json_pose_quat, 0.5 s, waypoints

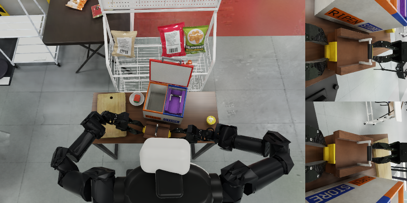R 309 -69 50, 18 79 -58, 98 -22 0, 32. L 350 114 54, -18 -78 -60, -97 22 0, 32. Camera 9 43 1347, 38 0 -93, -3 -100 -1
{"right": {"position": [0.309, -0.069, 0.050], "rotation": [0.286, -0.694, -0.555, -0.358], "gripper": 0.032}, "left": {"position": [0.350, 0.114, 0.054], "rotation": [0.347, 0.558, -0.701, 0.278], "gripper": 0.032}}

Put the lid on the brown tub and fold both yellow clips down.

{"right": {"position": [0.311, -0.068, 0.047], "rotation": [0.308, -0.680, -0.542, -0.387], "gripper": 0.048}, "left": {"position": [0.350, 0.108, 0.048], "rotation": [0.424, 0.525, -0.656, 0.338], "gripper": 0.048}}
